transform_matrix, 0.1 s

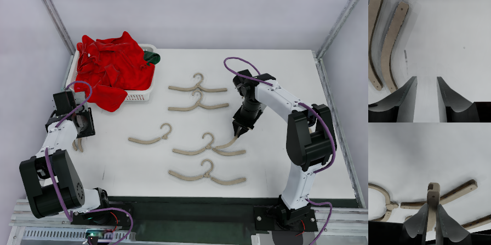R 294 -166 60, -5 0 -100, -59 -81 3, 11. L 289 397 62, 51 11 -85, 22 -98 1, 25. Camera -156 15 947, 48 2 -87, 3 -100 -1
right matrix: 0.808 -0.587 -0.052 0.294 -0.588 -0.809 0.000 -0.166 -0.042 0.031 -0.999 0.060; gripper: 0.011
left matrix: 0.831 0.217 0.512 0.289 0.189 -0.976 0.107 0.397 0.523 0.008 -0.852 0.062; gripper: 0.025

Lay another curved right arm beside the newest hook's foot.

right matrix: 0.642 -0.766 -0.015 0.295 -0.766 -0.643 0.007 -0.118 -0.015 0.007 -1.000 0.070; gripper: 0.000
left matrix: 0.809 -0.107 0.578 0.313 -0.089 -0.994 -0.059 0.425 0.581 -0.003 -0.814 0.067; gripper: 0.024
